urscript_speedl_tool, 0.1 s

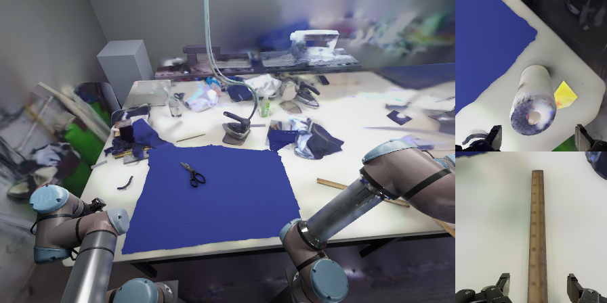R 752 897 547, -44 88 16, 35 0 94, 70. L -567 758 345, -26 93 25, -70 0 -72, 87. Camera 969, -1 74 67, 100 2 0

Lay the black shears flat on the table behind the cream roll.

speedl(in_tool([0.000, 0.000, 0.000, 0.00, 0.00, 0.00]), a=5) # right
rq_move(52) # right
speedl(in_tool([-0.025, -0.053, 0.004, 0.02, 0.03, 0.01]), a=5) # left
rq_move(0) # left
